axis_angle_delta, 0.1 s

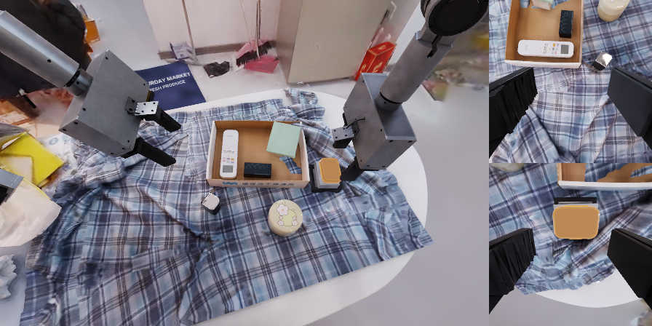R 628 -219 112, -2 3 -100, 100 -3 -2, 72. L 638 145 164, 1 -50 -87, -100 -1 0, 72. Base. Head 0 60. Camera 372 -1 537, 50 -1 -86, -1 -100 0

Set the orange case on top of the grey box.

right position: -0.3 -1.8 2.3; rotation: 0.18 -0.77 -0.61 0.3; gripper: 7.2
left position: 0.0 0.0 0.0
head: 0.0 -0.1
